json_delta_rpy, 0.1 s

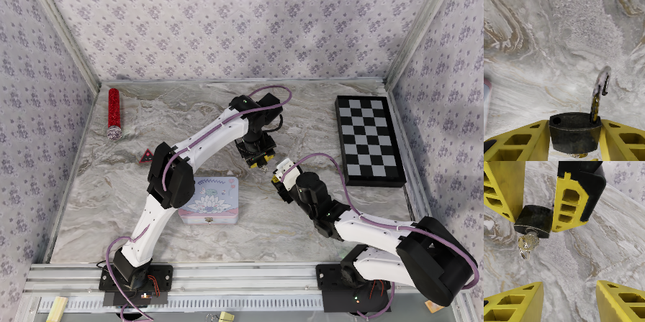R 281 -118 104, 82 38 -42, 53 -79 32, 35. L 324 -52 103, -3 -20 -98, 40 -90 17, 31. Camera -175 0 952, 51 1 -86, 0 -100 -1

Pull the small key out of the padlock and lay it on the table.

{"right": {"position": {"x": 1.7, "y": 1.7, "z": -0.3}}, "left": {"position": {"x": 1.5, "y": -0.9, "z": -0.7}, "rotation": {"roll": -0.5, "pitch": 0.2, "yaw": 0.6}, "grip": 0.00}}
